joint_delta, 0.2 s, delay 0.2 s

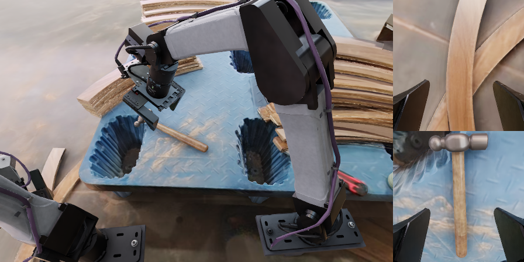R joints 44 118 92 -41 -4 -9, 323 89 202, 23 32 -92, 80 -60 -1, 87. L joints 73 107 19 32 39 42, 160 460 73, 72 24 -65, 32 -95 1, 87. Camera -137 12 666, 65 -3 -76, -7 -100 -2

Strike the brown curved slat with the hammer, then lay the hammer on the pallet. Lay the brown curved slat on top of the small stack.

R501510471541501501460 L504572505559503505483
